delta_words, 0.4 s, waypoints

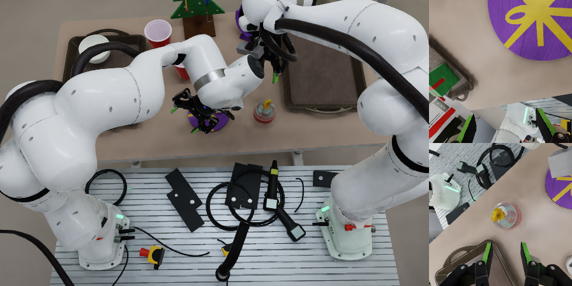R 161 958 618, 7 89 -46, -81 32 49, 48. L -113 1004 485, -62 78 -9, 68 48 -56, 88. Camera 1105, -1 93 38, 100 1 0

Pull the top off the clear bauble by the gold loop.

R left 1 up 3 near 29 tipnear 10 ccw 16 tipleft 19 L right 53 down 5 near 4 tipaway 18 ccw 2 tipleft 3
